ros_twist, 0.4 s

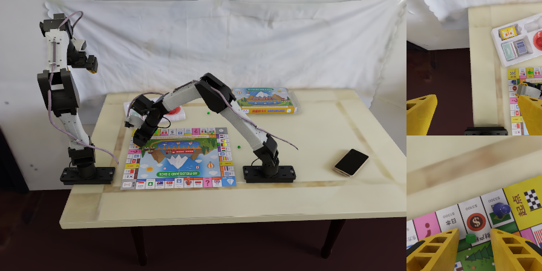R 211 182 18, 14 49 -86, 96 -29 -1, 36. L 270 389 329, 48 -1 -87, -3 -100 0, 94. Camera -917 -80 923, 79 -1 -61, -1 -100 0

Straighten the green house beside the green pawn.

right_twist: {linear: {x: 0.001, y: 0.001, z: 0.002}, angular: {x: 0.00, y: 0.00, z: 0.00}}
right_gripper: {position: 0.035}
left_twist: {linear: {x: 0.000, y: 0.000, z: 0.000}, angular: {x: 0.00, y: 0.00, z: 0.00}}
left_gripper: {position: 0.094}
